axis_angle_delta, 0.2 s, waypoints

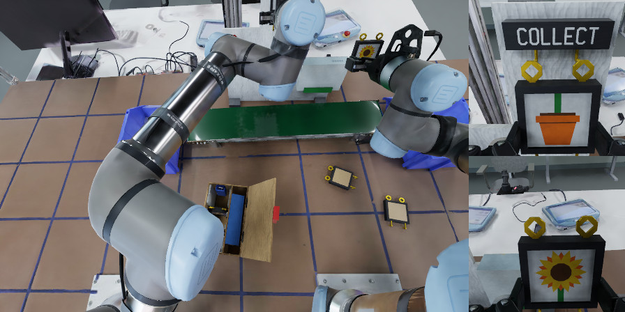R 709 -389 325, 84 -3 -53, -4 -100 0, 72. L 825 -148 396, 86 -4 -52, -4 -100 0, 72. Camera 183 -26 814, 41 5 -91, -1 -100 -6

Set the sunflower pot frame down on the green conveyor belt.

right position: -0.1 0.0 0.0; gripper: 6.0
left position: -1.0 1.0 -0.9; rotation: 0.65 -0.76 -0.06 0.2; gripper: 6.0
